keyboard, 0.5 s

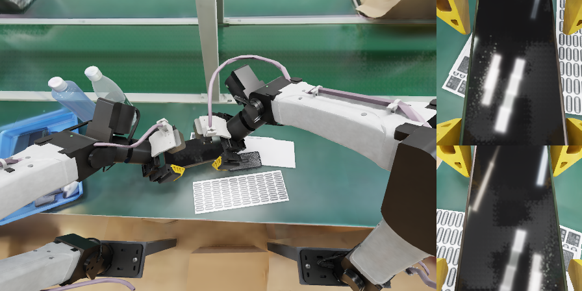R -27 484 211, -66 72 -19, -27 1 96, 93. L -121 486 189, 66 73 19, 28 -1 -96, 77. Camera 579, -2 91 41, 100 2 0

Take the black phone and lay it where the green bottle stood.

L> x42
